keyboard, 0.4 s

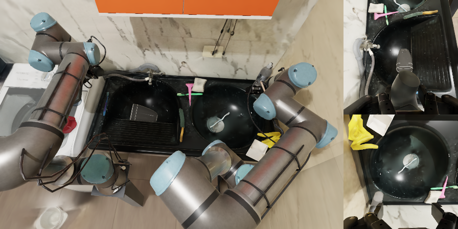R 400 690 526, 2 89 45, -100 0 6, 87. L -364 685 649, 26 96 15, -10 18 -98, 52. Camera 1039, 0 86 51, 100 -1 0

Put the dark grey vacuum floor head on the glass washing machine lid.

L> a98 r41 s30 q4 l2 x41
